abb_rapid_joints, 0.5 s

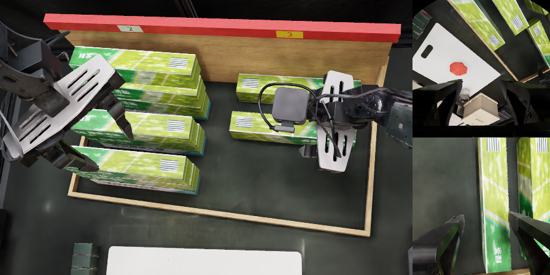R joints -51 -7 47 38 28 -79, 228 -209 81, 12 48 -87, 99 -10 8, 53. L joints 23 16 -31 -11 101 -114, 137 42 304, -17 -17 -97, 70 -71 0, 52. Camera -17 -214 850, 29 22 -93, 6 -98 -21
T_ROB_R: MoveAbsJ [-51.4,-6.6,47.2,38.1,28.3,-78.6], vmax, fine, tool0;
T_ROB_R: g_MoveTo 53.0;
T_ROB_L: MoveAbsJ [23.0,15.7,-30.7,-10.9,100.8,-113.6], vmax, fine, tool0;
T_ROB_L: g_MoveTo 52.1;

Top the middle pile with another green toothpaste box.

T_ROB_R: MoveAbsJ [-60.9,-5.0,47.8,57.8,34.9,-100.4], vmax, fine, tool0;
T_ROB_L: g_MoveTo 52.5;
